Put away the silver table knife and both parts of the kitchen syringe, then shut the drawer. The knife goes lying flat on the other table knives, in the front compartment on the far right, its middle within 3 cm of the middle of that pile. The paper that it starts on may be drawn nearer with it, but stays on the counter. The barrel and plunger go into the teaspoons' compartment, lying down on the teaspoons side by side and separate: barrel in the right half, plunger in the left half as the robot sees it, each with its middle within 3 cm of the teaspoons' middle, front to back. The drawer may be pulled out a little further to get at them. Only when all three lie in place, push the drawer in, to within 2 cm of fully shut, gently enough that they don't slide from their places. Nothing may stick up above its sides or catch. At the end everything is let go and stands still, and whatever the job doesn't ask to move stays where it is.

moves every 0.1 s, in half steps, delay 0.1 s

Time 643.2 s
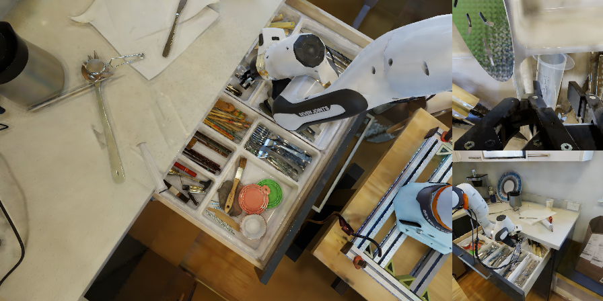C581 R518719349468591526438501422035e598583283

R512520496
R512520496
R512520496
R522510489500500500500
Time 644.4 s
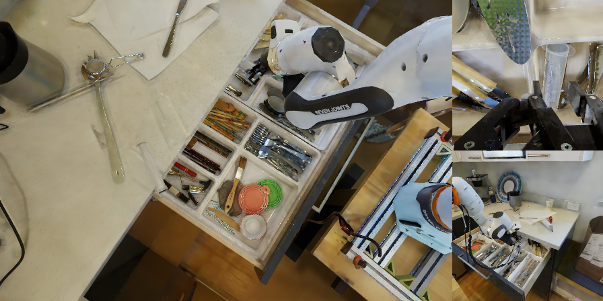C581 R523706349468591528437501422035e606574278

R527344369481482476500
R497376348484490482500
R472408333490498488500
R446448325494508492500
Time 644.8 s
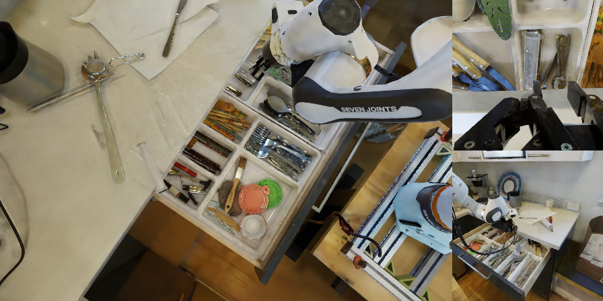C581 R522684338474594521440501420035e618563266

R430476322498514496500
R424490328500518498505
R422492338500520498505
R417488346502522500500
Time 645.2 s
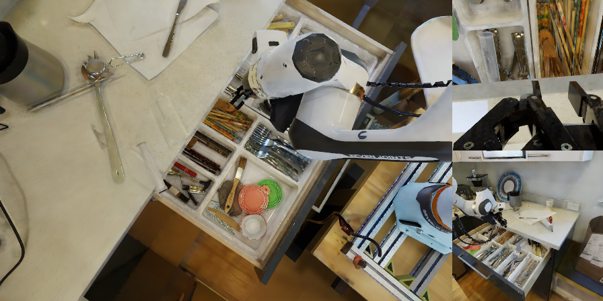C581 R510678317474594524434501425038e618561259

R411488352502522500500
R405490356504522498500
R403494356504522498500
R399494358504522498500
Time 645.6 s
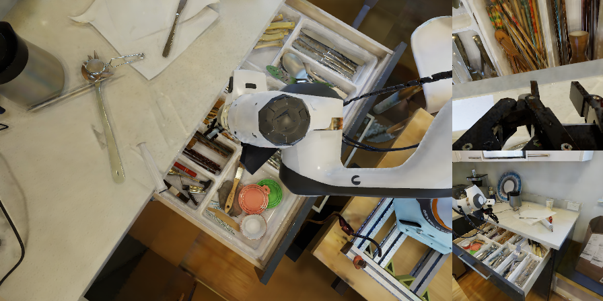C581 R496674298473592529426499433040e614562255

R399496358506522498500
R399494358506524498506
R397494358506524500506
R403494364506522500505
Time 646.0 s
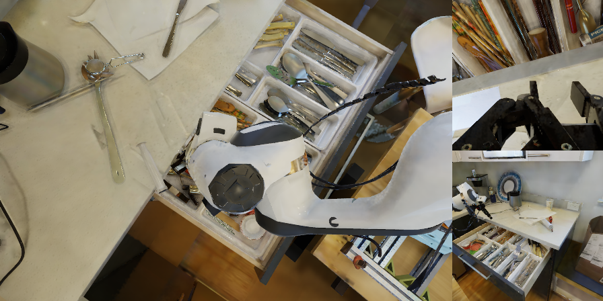C581 R480672281474590535419499442044e605566253

R409496370506520500500
R425498388504516498500
R438500403504514496500
R464502431502510494500
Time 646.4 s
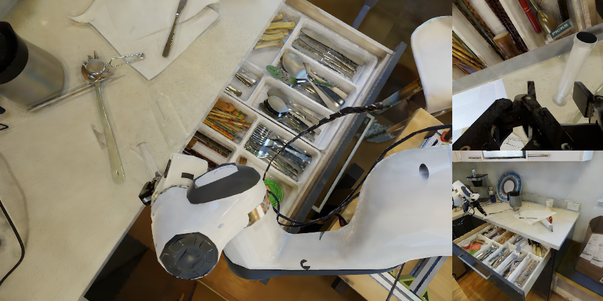C581 R467671266475588540413497450046e596572249

R483502450502506494500
R499504462500502494500
R509502466500500492500
R513500466500500492500
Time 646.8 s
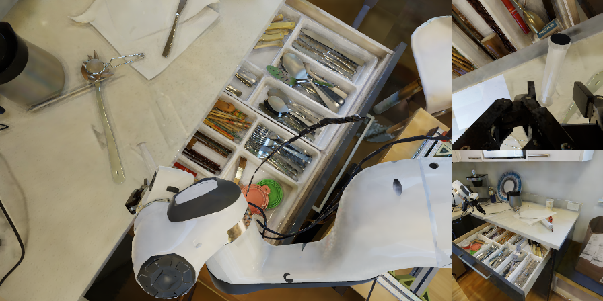C581 R462671263475588541412497453046e591576247

R515500464500498492500
R515500462500498492500
R517502462500498492500
R517502462500498492500
R517502462500498492500
R517502462500498492500
R517502462500498492500
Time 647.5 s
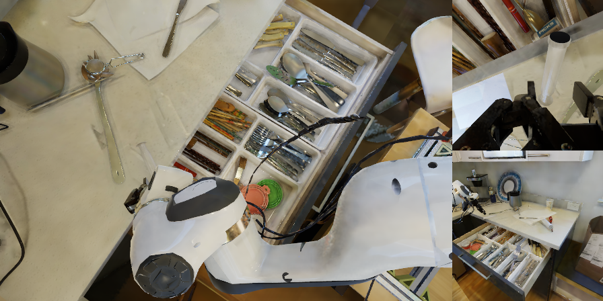C581 R462671263476588542411497454046e591576247

R515500464500498494500
R511500474
R506498486
R504498496
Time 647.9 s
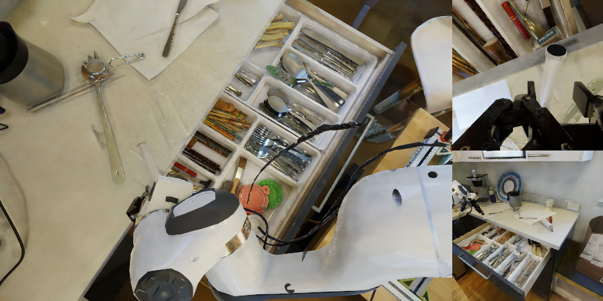C581 R463671259477588542412500453046e591576246

R504498498
R504498498
R504498498
R504498498
R504498498
R504498498
R504498498
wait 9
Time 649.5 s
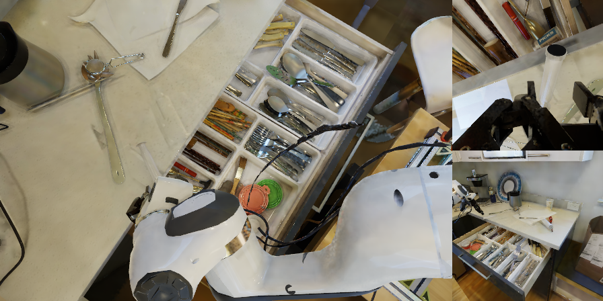C581 R463671259478588542412500453046e591576246

R502502498
R502502498
R502502498
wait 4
R496520502
R490538504502502500500
R484556506
R476570507502504500500
R474570509
R468562511
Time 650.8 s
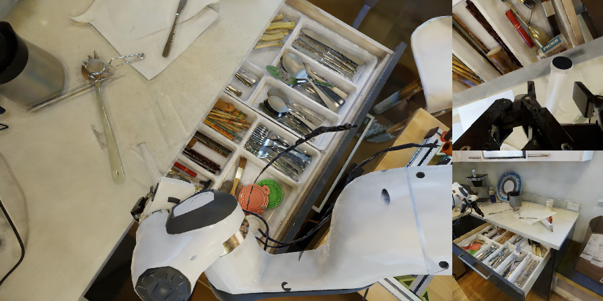C581 R465677259481589541411502455046e589578247

R464548509504498506500
R462538509506498508500
R462526507506496508500
R462516505506496508500
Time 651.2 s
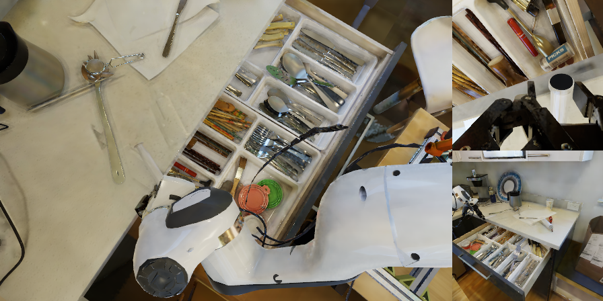C581 R465684260483590541410503456046e586581247

R464510503506496508500
R464506503506496510500
R466506503506496510500
R466508503506496508500
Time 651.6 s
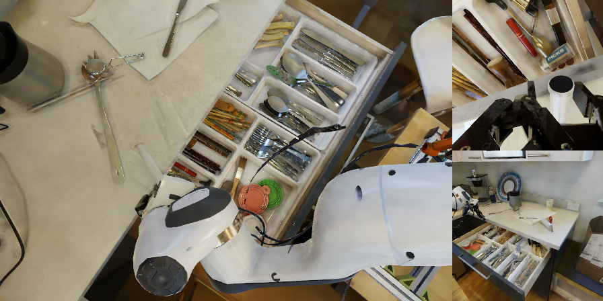C581 R465684260483589541410503457046e586581247

R468508503506496508500
R468508503506496508500
R468508503506496508500
R468508503506496508500
R468508503506496508500
R472508501504496506500
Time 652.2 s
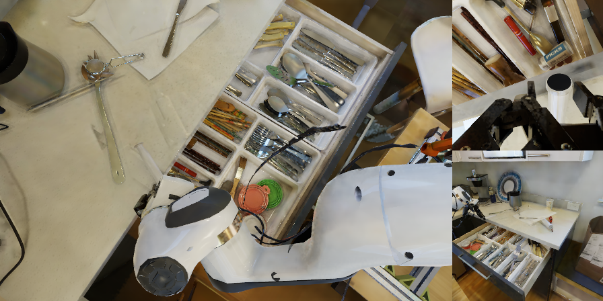C581 R463684260481589542410502456046e586581247

R480508500
R488504500
R492500502
R494496502
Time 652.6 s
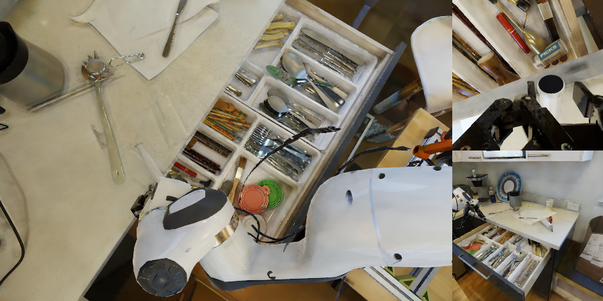C581 R461686260479588543411501455046e584583246

R496496502
R496498502
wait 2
R498498502500500500460
R498498500500500500460
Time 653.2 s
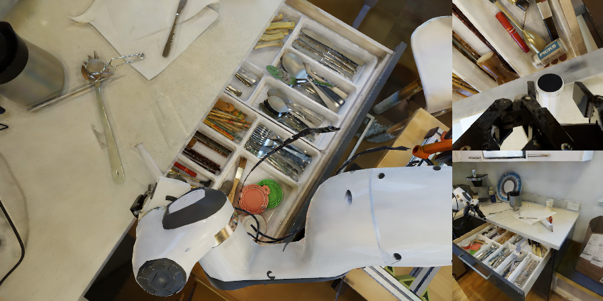C581 R461686260479588543411501455045e584583246

R498498500500500500460
R498500500500500500467
R500500500500500500473
R500500500500500500473
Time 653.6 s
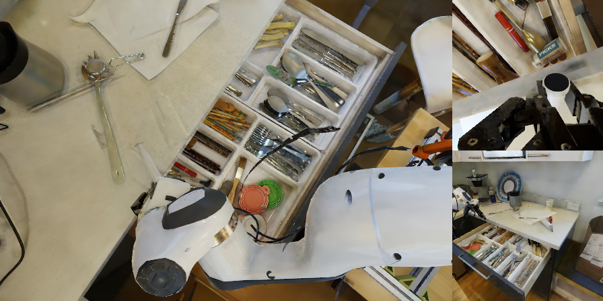C581 R461685260479588543411500455026e584583246

R500500500500500500473
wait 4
R506478498
R510456494
R542436489500498500490
R576420484500494498490
R618434513496488492490
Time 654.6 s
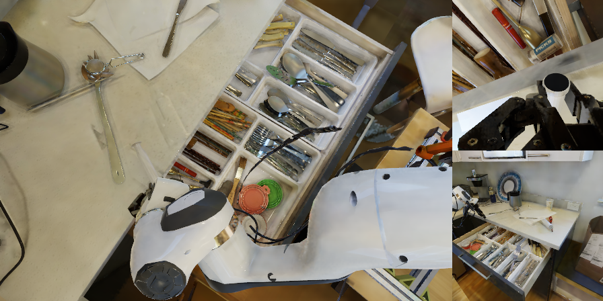C581 R460682259477587543411499455026e586581246

R651452541494480488490
R669474568490474486490
R676488586486470486490
R680492588486470486490
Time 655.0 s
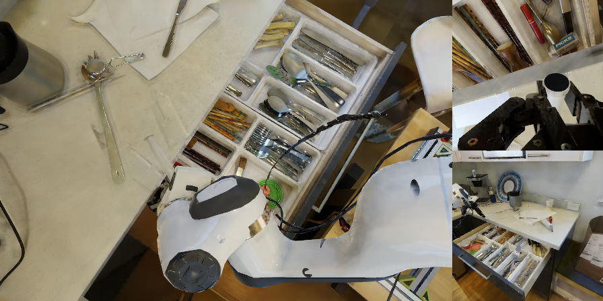C581 R473675265477588541415501448026e597571248

R680492584486468486490
R676492576488468488490
R674490574488468488490
R670490572488468490490
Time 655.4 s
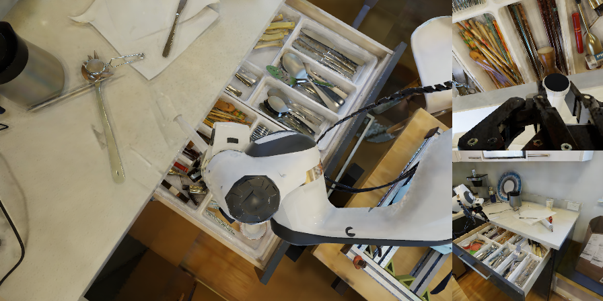C581 R493675280477592532423503436026e612563251

R668490574488468490490
R664496574490468490490
R662502574490468492490
R648524573490470492490
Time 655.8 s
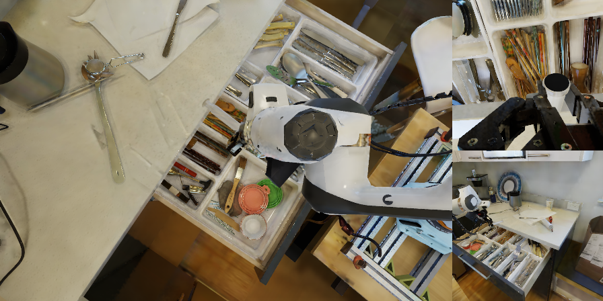C581 R513675294479595524433504426026e625558250

R636546573490472494490
R614576571492476496490
R594598568494480496490
R577614562494482496490
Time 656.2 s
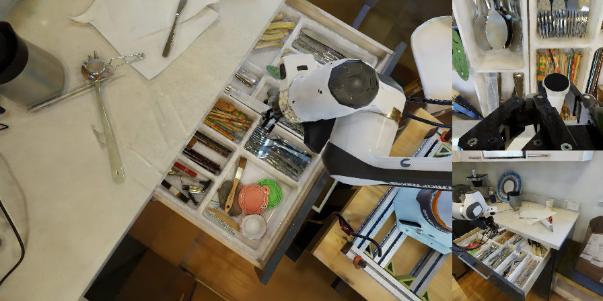C581 R531682307480596518443504418026e630557252

R561622561494484496490
R547610553496488498490
R537594547498490498490
R525560529498492498490
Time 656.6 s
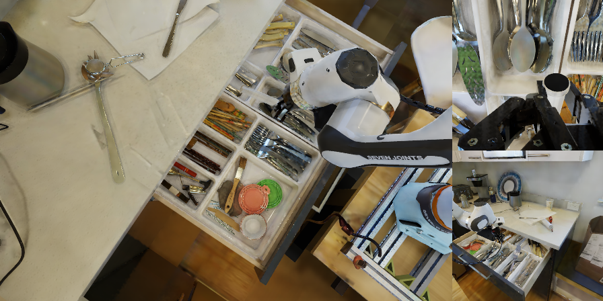C581 R539698317481597515448503415026e623560258

R514530514
R506508504
hold
R504498498
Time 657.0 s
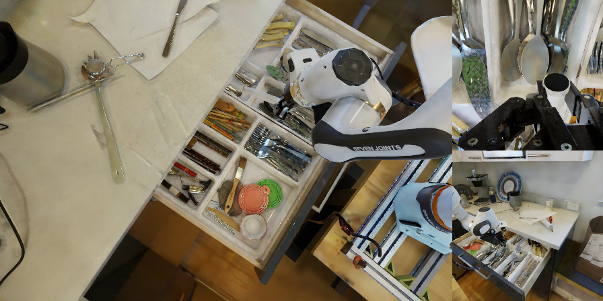C581 R541704320482597514450503414026e618562261

R506498496
R506500496
R508500496
R508500496
R508500496
R508500496
R508500496
R508500498
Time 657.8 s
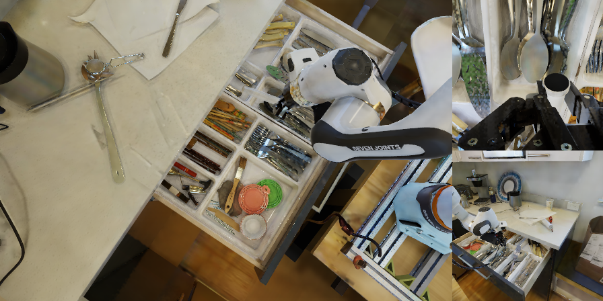C581 R541703320481597514450503413026e618562261

R508500498
R508500496
R506500496
R506500494
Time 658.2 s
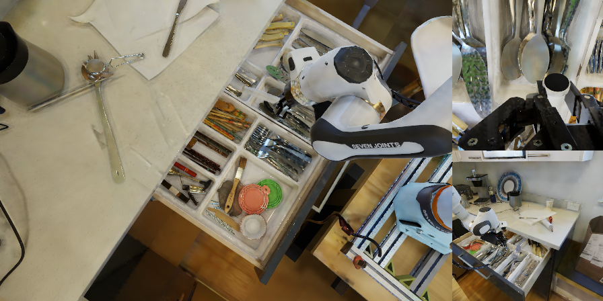C581 R541704320481597514451503413026e618562261

R506500496
R486504508504500506490
R468508521508498510490
R437518543514496518490
R413528558517494522490
R407534564517494522490
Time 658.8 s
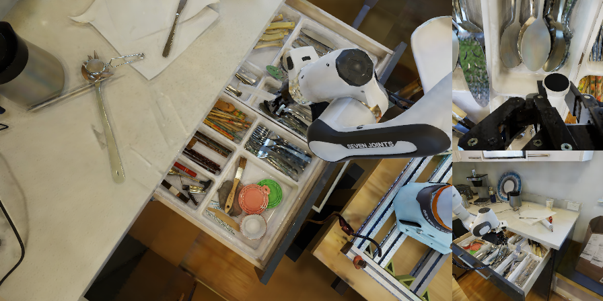C581 R536703323474595518452503413026e615564263

R409538564516494520490
R415538560514494518490
R419532556512494518490
R425536548510496514490
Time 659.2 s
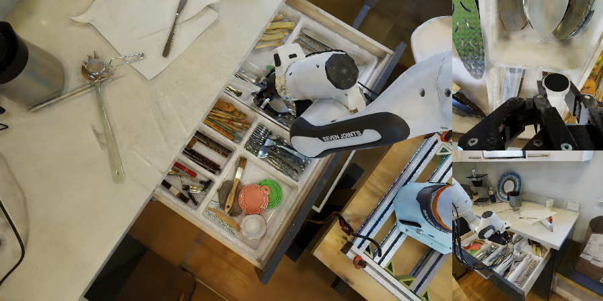C581 R524707331464590525454505412026e607570271

R431540540508496512490
R441548531506496508490
R447554525504496504490
R456550519
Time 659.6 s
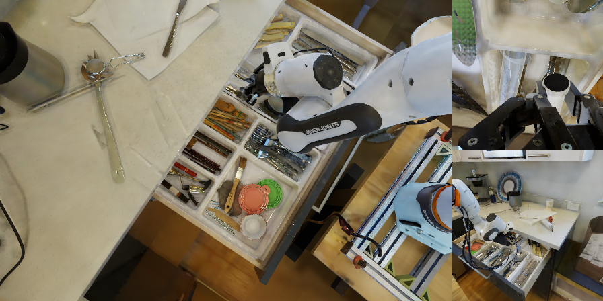C581 R516712336459587527454506411026e601577278

R460544515
R464536511
R466532507
R472522503
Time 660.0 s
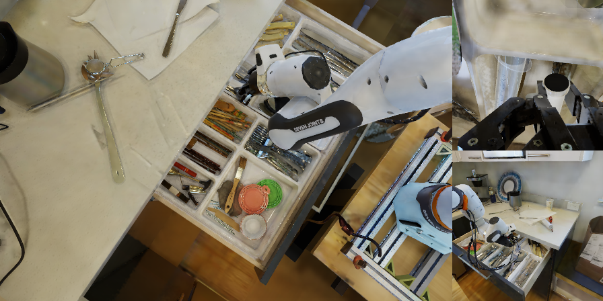C581 R513719338459587527454505411026e597583282

R478512502
R484506502
R488502502
R490500502
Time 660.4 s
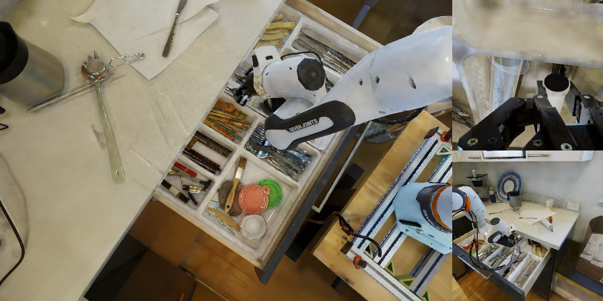C581 R511721338458587527454505411026e595585283

R490500502
R490502500
R490502500
R492502500
R492502500
R492502500
R492502500
R492502500
R492502500
R492502500
R494500500
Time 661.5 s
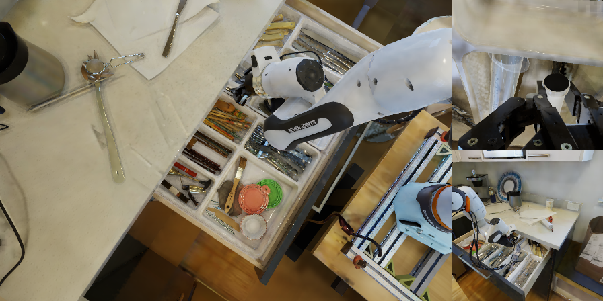C581 R510721339458587528455506411026e595585282

R494500498
R496500496
R496500496
R498500496
R498500496
R498500496
R498500496
R498500496
R498500496
